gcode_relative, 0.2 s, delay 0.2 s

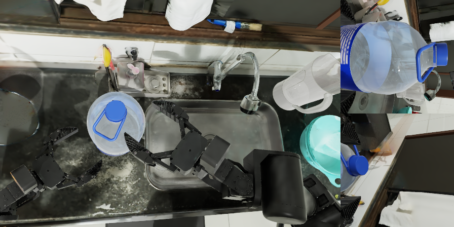R 420 165 345, 62 74 -26, 77 -64 1, 87. L 395 282 159, 59 -78 -22, -80 -60 -1, 105. Camera 297 203 865, 25 -20 -95, -5 -98 19

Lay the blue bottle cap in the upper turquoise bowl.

T1 G91 G1 X0.0 Y0.0 Z0.0 A0.0 B0.0 C0.0 S87.3
T2 G91 G1 X-0.1 Y-0.2 Z0.6
